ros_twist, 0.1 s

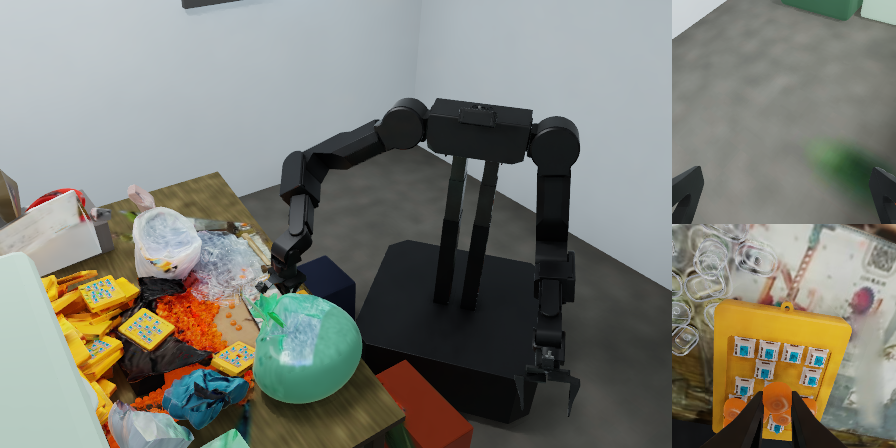R 420 -452 63, -1 -1 -100, -47 -88 1, 16. L 609 279 78, 83 9 -55, 1 -99 -15, 99. Base. Camera 1624 99 1222, -78 -26 -56, -32 95 0

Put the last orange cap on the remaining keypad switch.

right_twist: {linear: {x: -0.123, y: 0.047, z: 0.017}, angular: {x: -0.04, y: 0.05, z: -0.45}}
right_gripper: {position: 0.013}
left_twist: {linear: {x: 0.000, y: 0.000, z: 0.000}, angular: {x: 0.00, y: 0.00, z: 0.00}}
left_gripper: {position: 0.099}
cmd_vel: {linear: {x: 0.000, y: 0.000}, angular: {z: 0.00}}
